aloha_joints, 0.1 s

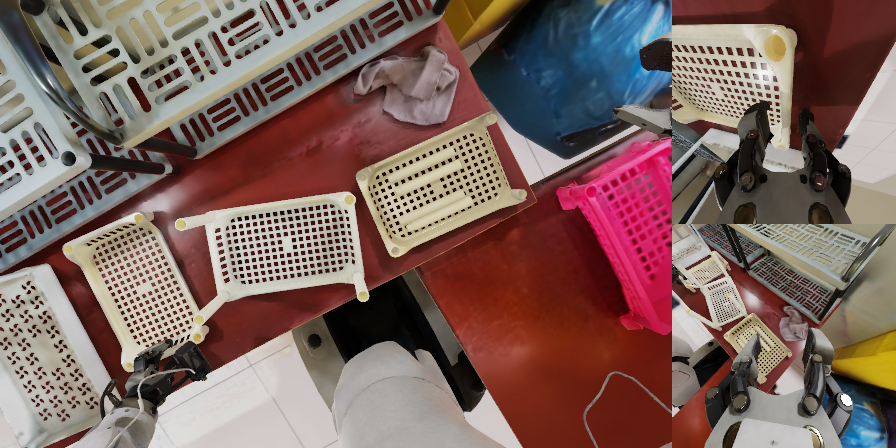R joints -123 -37 154 -114 7 -47 65, 339 -414 362, 66 58 -47, 66 -75 0, 61. L joints -96 2 140 -119 84 -22 -29, 246 398 39, 26 -1 -97, -96 7 -26, 38. Camera 384 -79 733, -9 4 -100, -46 -89 0
[-1.675, 0.036, 2.437, -2.071, 1.458, -0.378, -0.503, 0.32, -2.145, -0.647, 2.688, -1.983, 0.118, -0.819, 1.141, 0.51]

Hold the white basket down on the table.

[-1.673, 0.038, 2.439, -2.069, 1.457, -0.384, -0.502, 0.38, -2.145, -0.647, 2.688, -1.983, 0.118, -0.819, 1.141, 0.50]
